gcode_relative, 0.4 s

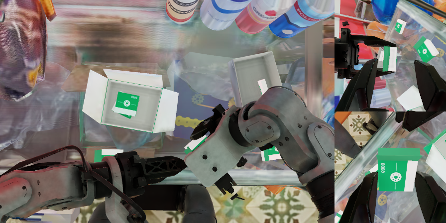R 255 -85 103, -31 37 -87, 76 65 1, 38. L 222 -37 125, 10 -90 -43, -33 38 -86, 43. Camera 301 3 699, 1 -5 -100, 3 -100 5

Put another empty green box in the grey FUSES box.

T1 G91 G1 X42.0 Y-36.7 Z-1.6 A-4.0 B-9.3 C-9.1 S26.7
T2 G91 G1 X0.1 Y-0.1 Z0.0 A0.0 B0.0 C0.0 S42.2
